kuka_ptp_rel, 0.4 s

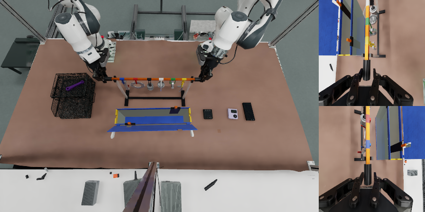R joints 49 -24 -23 -141 -12 136 -58, 457 -316 331, 25 15 -95, 97 -1 26, 37. L joints -61 -27 33 -141 19 136 49, 445 291 334, 27 -17 -95, -96 0 -27, 38. Camera 868 27 1050, -31 0 -95, -1 100 0

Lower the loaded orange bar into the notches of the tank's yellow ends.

R: PTP_REL {A1 0.42, A2 0.11, A3 -0.34, A4 0.24, A5 -0.17, A6 -0.42, A7 0.01}
R: GRIP(37.6)
L: PTP_REL {A1 -0.70, A2 -0.02, A3 0.62, A4 0.07, A5 0.40, A6 -0.01, A7 -0.32}
L: GRIP(38.4)
